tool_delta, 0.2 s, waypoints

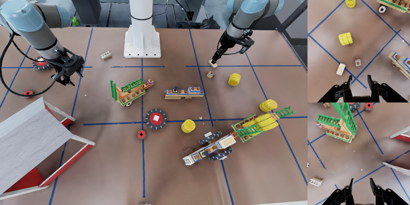R -347 528 360, 0 100 0, -46 0 -89, 55. L 399 562 554, 0 100 0, -70 0 -72, 55. Camera 700, 4 90 42, 100 -5 0

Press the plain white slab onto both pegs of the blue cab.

R500500500500500500501 L486408530500500538499
